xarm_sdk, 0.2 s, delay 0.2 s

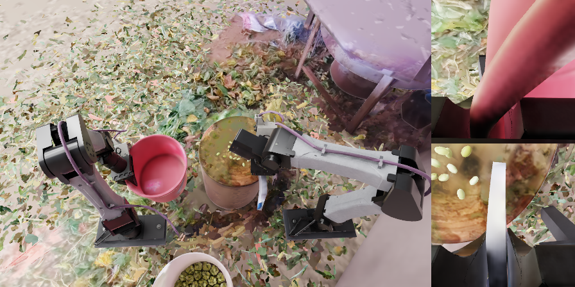R 149 -111 407, 41 -7 -91, -7 -100 4, 18. L 184 352 220, -2 -24 -97, 19 -95 24, 13. Camera -139 38 1141, 47 -1 -88, -4 -100 0
right.set_servo_cartesian([148.9, -111.5, 407.1, 177.5, -24.6, -3.2])
right.set_gripper_position(173)
left.set_servo_cartesian([183.8, 352.3, 220.4, 166.3, 3.6, 10.1])
left.set_gripper_position(128)

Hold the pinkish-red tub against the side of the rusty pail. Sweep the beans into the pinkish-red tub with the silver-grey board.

right.set_servo_cartesian([152.7, -111.4, 411.9, 179.7, -27.3, -6.9])
right.set_gripper_position(0)
left.set_servo_cartesian([189.3, 331.8, 225.3, 165.4, 0.9, 2.3])
left.set_gripper_position(0)
